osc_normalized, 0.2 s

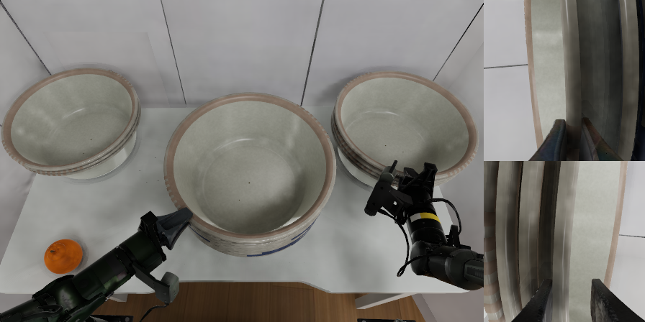R 338 -368 180, 91 -20 -36, 36 -8 93, 19. L 200 116 252, 72 -66 -21, -16 14 -98, 8. Camera -5 -2 804, 51 2 -86, 2 -100 -1

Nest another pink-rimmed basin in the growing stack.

[0.005, -0.003, 0.001, 0.001, 0.010, 0.002, 0.63, 0.000, 0.001, 0.007, 0.000, 0.000, 0.000, 1.00]
